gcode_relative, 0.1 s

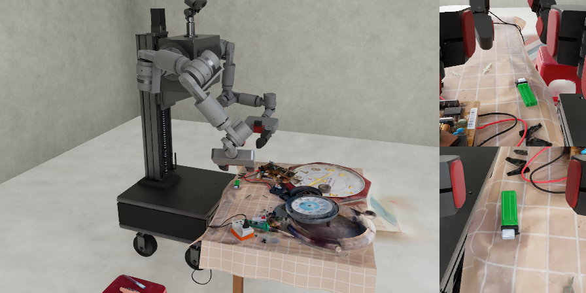R 380 -146 111, -18 81 -56, 98 22 0, 100. L 383 18 181, 3 -99 -14, -100 -2 -5, 79. Base. Camera 953 -1814 861, -35 87 -34, 93 37 0

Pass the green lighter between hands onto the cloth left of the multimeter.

T1 G91 G1 X-0.2 Y-4.1 Z-9.3 A-0.6 B-0.3 C0.0 S106.0
T2 G91 G1 X-1.1 Y10.1 Z1.5 A0.4 B0.2 C-0.9 S105.8
